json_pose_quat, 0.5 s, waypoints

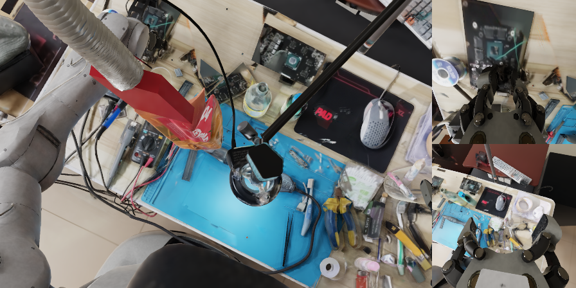R 457 -332 328, 78 25 -58, 30 -95 -1, 121. L 559 380 15, 37 5 -93, 11 -99 -1, 25. Camera 217 29 1153, 14 7 -99, 43 -90 0
{"right": {"position": [0.457, -0.332, 0.328], "rotation": [0.075, -0.879, -0.132, -0.453], "gripper": 0.121}, "left": {"position": [0.559, 0.380, 0.015], "rotation": [0.016, -0.980, -0.052, -0.191], "gripper": 0.025}}

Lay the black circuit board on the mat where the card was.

{"left": {"position": [0.558, 0.384, 0.013], "rotation": [0.016, -0.981, -0.048, -0.188], "gripper": 0.013}}
